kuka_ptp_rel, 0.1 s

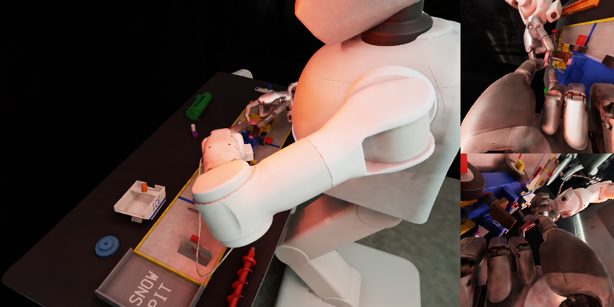R joints 43 -69 -2 114 -67 -46 11, 324 -131 123, 22 87 -44, -95 30 11, 26, tips -52 -75 197, -50 -112 198, -28 -77 96, -8 -81 90, 9 -89 81. L joints 77 -41 -16 100 -17 -2 -11, 338 -77 136, -44 -88 -15, 54 -13 -83, 17, tips -50 80 193, -49 105 192, -29 79 95, -10 81 92, 9 87 82. Camera 94 682 765, 27 -68 -68, -93 -36 0

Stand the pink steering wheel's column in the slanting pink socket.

R: PTP_REL {A1 -0.08, A2 0.14, A3 0.01, A4 -0.33, A5 0.15, A6 0.03, A7 0.26}
R: GRIP(0.0)
L: GRIP(19.5)
